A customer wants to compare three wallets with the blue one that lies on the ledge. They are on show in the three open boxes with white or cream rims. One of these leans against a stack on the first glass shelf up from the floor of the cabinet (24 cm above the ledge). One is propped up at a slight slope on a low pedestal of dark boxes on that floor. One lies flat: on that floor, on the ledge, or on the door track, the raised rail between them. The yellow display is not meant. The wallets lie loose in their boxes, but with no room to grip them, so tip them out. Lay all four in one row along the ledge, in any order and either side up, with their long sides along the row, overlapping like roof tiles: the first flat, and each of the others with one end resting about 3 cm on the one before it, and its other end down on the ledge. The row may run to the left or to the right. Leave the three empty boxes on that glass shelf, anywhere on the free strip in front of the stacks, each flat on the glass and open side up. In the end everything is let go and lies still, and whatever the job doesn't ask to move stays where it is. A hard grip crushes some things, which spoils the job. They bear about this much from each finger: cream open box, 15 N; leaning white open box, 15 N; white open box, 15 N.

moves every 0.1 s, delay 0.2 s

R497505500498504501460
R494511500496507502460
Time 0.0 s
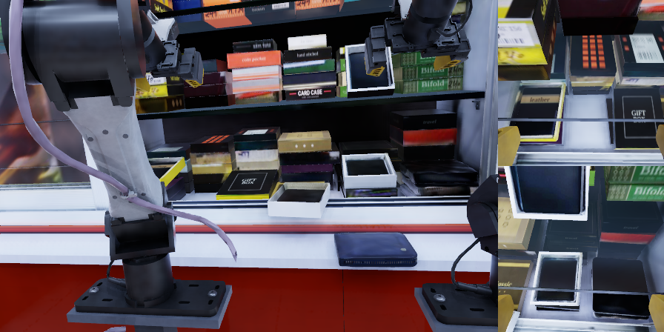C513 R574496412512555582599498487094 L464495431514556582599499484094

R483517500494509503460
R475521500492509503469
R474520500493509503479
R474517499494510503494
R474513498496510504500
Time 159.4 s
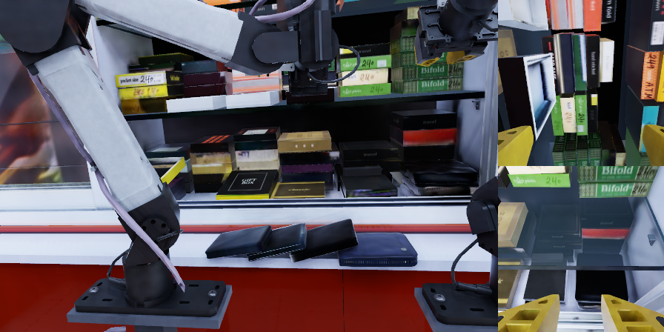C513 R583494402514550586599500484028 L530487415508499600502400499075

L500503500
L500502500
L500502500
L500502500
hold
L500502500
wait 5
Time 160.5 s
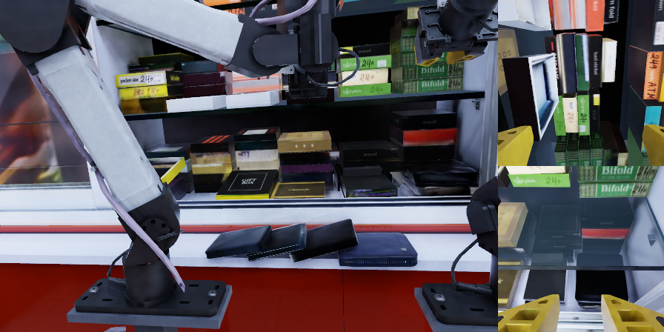C513 R583494402514550586599500484028 L530488415508499600502400499075

hold
hold
hold
hold
hold
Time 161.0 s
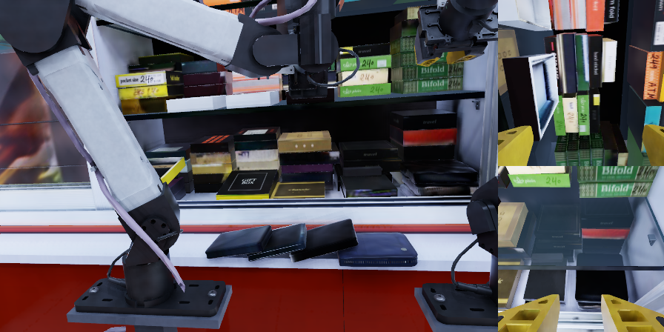C513 R583494402514550586599500484028 L530488415508499600502400499075

hold
hold
hold
hold
hold
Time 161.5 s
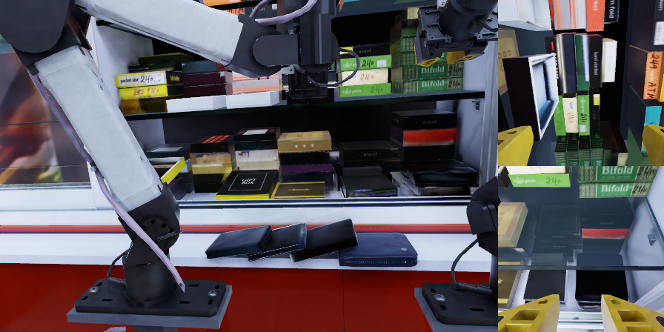C513 R583494402514550586599500484028 L530488415508499600502400499075

done
